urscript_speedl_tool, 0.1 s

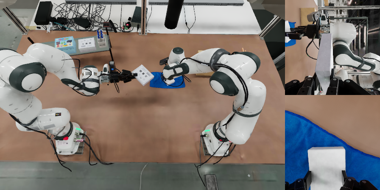R 243 1127 653, 0 100 0, 89 0 45, 59. L -27 895 535, 100 0 8, 0 -100 0, 25. Camera 1159, 2 91 40, 100 -2 0

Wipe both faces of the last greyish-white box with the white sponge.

speedl(in_tool([0.001, -0.012, -0.152, 0.00, 0.00, 0.00]), a=5) # right
rq_move(198) # right
speedl(in_tool([0.000, 0.000, 0.000, 0.00, 0.00, 0.00]), a=5) # left
rq_move(255) # left
